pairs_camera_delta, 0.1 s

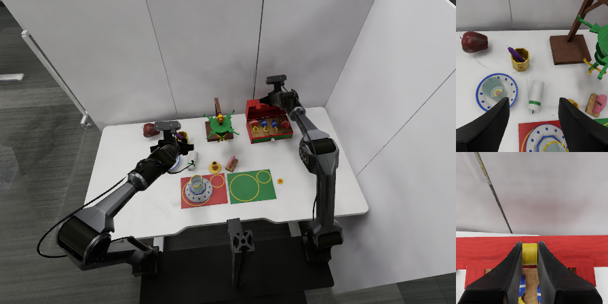R 193 -242 1096, -12 -24 96, 98 -15 8, 16. L -186 -28 890, 2 -19 98, 100 -5 -3, 50. Camera 975, -1 -55 -84

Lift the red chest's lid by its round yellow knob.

R: position x=-8 y=-31 z=+21 rotation rx=+2.0 ry=-0.7 rz=-0.1 grip=-16 | L: rotation rx=-0.1 ry=+0.0 rz=+0.1 grip=+1
